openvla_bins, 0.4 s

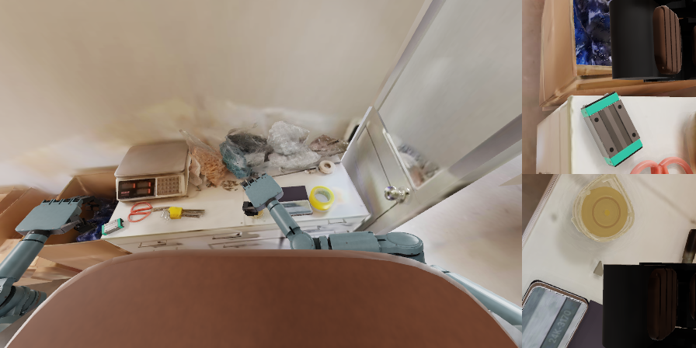R -25 109 676, 10 63 77, 10 77 -63, 90, tips -75 -59 117, -99 -161 117, -76 -176 113, -14 -82 62, 5 -92 53. L -633 169 629, -8 67 74, -51 -67 54, 64, tips -74 71 110, -84 144 115, -62 159 113, -12 82 61, 8 92 53. Base. Camera 741, 0 -64 -77

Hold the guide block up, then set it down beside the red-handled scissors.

done
